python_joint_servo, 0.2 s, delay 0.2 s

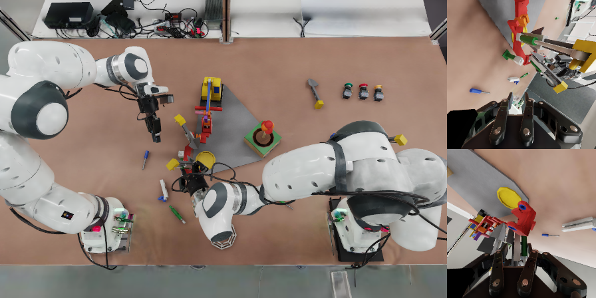R joints 74 34 15 -108 -99 123 -72, 178 173 144, 78 41 -48, -60 70 -39, 48. L joints -23 19 3 -121 -26 88 44, 284 301 173, -81 -18 -56, -39 -55 74, 29. Camera -83 20 1058, 34 0 -94, 0 -100 0
right.servo_j([1.292, 0.591, 0.265, -1.890, -1.732, 2.149, -1.255])
right.gripper.move(0.048)
left.servo_j([-0.405, 0.323, 0.054, -2.115, -0.456, 1.538, 0.768])
left.gripper.move(0.029)

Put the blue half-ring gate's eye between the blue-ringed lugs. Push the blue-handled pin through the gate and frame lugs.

right.servo_j([1.296, 0.595, 0.267, -1.880, -1.733, 2.145, -1.258])
right.gripper.move(0.049)
left.gripper.move(0.028)
